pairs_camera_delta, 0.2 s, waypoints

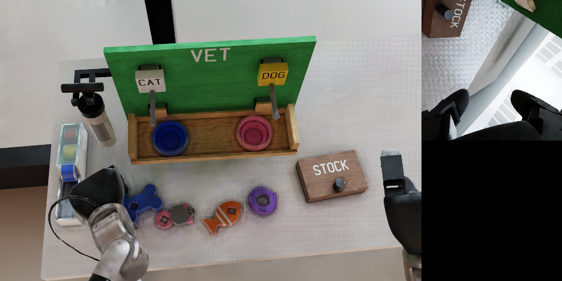R 269 39 638, 8 -62 78, -53 -69 -49, 50, tips -14 52 130, -15 112 127, -47 42 59. L -152 111 793, 23 35 91, -35 -84 41, 60, tips 13 42 126, 9 106 132, 45 42 55. Camera 776, 0 -44 -90

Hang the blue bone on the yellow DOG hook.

R: position x=+0 y=+0 z=+0 rotation rx=+0.0 ry=+0.0 rz=-0.1 grip=-2 thumb thumb_x=+0 thumb_y=+0 thumb_z=+0 index index_x=+0 index_y=+0 index_z=+0 middle middle_x=+0 middle_y=+0 middle_z=+0 | L: position x=+0 y=+0 z=+0 grip=-24 index index_x=+0 index_y=+0 index_z=+0
